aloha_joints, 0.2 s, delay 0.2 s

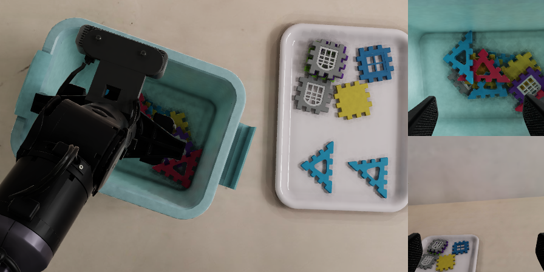R joints -3 -1 0 5 12 2, 188 -281 225, 99 11 -12, 9 -99 -12, 100. L joints -27 98 -61 2 47 -9, 314 163 102, 18 -5 -98, -28 -96 0, 75. Camera 264 103 729, 5 -6 -100, 3 -100 7
[-0.471, 1.703, -1.056, 0.029, 0.814, -0.149, 0.75, -0.055, -0.016, 0.001, 0.090, 0.206, 0.027, 1.00]

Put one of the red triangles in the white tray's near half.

[-0.477, 1.764, -1.010, -0.007, 0.712, -0.138, 0.76, -0.055, -0.016, 0.001, 0.090, 0.206, 0.027, 1.00]
